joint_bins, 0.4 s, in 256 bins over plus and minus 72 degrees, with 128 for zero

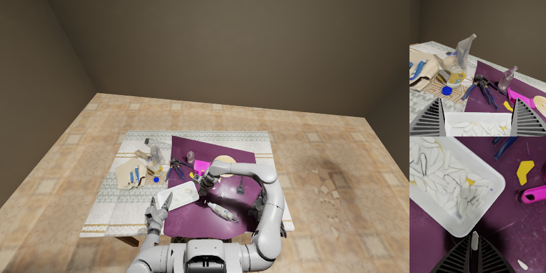R joints 27 -27 -110 -103 120 -59 -27, 425 7 57, 8 15 -98, 87 -49 -1, 11. L joints 141 -18 -9 -167 -17 30 -11, 357 260 183, 93 0 -36, 13 -94 32, 119. Camera -61 26 1289, 64 -3 -77, -1 -100 3

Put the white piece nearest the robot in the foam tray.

125 139 131 136 110 125 145 16 128 128 128 128 128 128 128 252
